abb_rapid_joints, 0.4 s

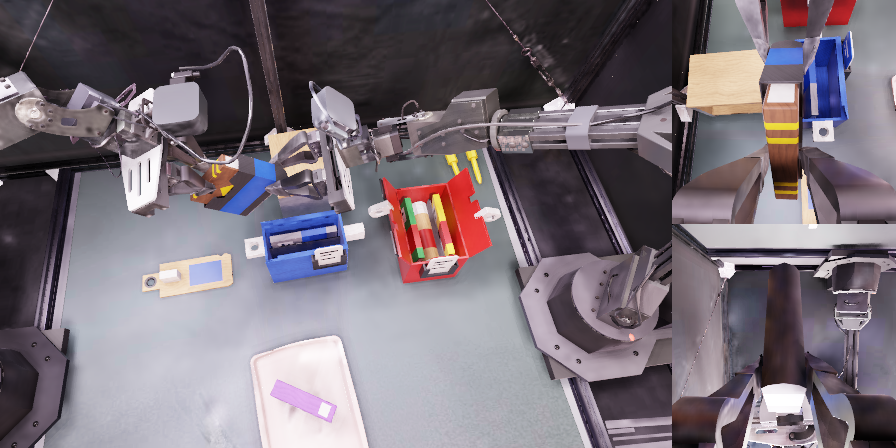R joints -37 7 28 110 39 -127, 212 9 215, 0 97 -26, -100 0 0, 27. L joints 34 -6 14 -14 53 37, 211 94 237, 9 -51 -86, -100 -2 -9, 20. Camera -122 -38 732, 43 -6 -90, -14 -99 0
T_ROB_R: MoveAbsJ [-37.3,6.5,28.1,110.1,38.6,-127.0], vmax, fine, tool0;
T_ROB_R: g_MoveTo 27.4;
T_ROB_L: MoveAbsJ [34.3,-6.4,13.5,-13.6,53.1,36.8], vmax, fine, tool0;
T_ROB_L: g_MoveTo 20.4;

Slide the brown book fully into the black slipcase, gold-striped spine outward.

T_ROB_R: MoveAbsJ [-37.3,6.3,28.0,110.0,38.6,-126.8], vmax, fine, tool0;
T_ROB_R: g_MoveTo 16.0;
T_ROB_L: MoveAbsJ [33.2,-3.9,12.5,-13.3,51.8,36.3], vmax, fine, tool0;
T_ROB_L: g_MoveTo 8.1;
